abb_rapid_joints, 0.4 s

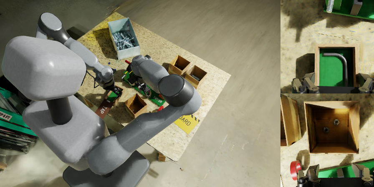R joints 64 70 -102 103 18 9 -59, 437 -46 143, 10 -2 -100, 19 98 0, 65. L joints 132 51 -76 -122 -164 -4 -58, 366 145 44, 21 5 -98, 18 -98 -1, 80. Camera -47 -406 1143, 41 33 -85, 63 -77 0
T_ROB_R: MoveAbsJ [63.6,69.8,-102.4,103.3,18.0,9.4,-58.8], vmax, fine, tool0;
T_ROB_R: g_MoveTo 64.8;
T_ROB_L: MoveAbsJ [132.3,50.9,-76.2,-121.6,-164.2,-4.4,-58.4], vmax, fine, tool0;
T_ROB_L: g_MoveTo 80.0;

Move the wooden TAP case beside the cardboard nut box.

T_ROB_R: g_MoveTo 66.2;
T_ROB_L: MoveAbsJ [146.6,48.1,-91.7,-120.2,-166.1,-24.9,-71.5], vmax, fine, tool0;
T_ROB_L: g_MoveTo 39.0;
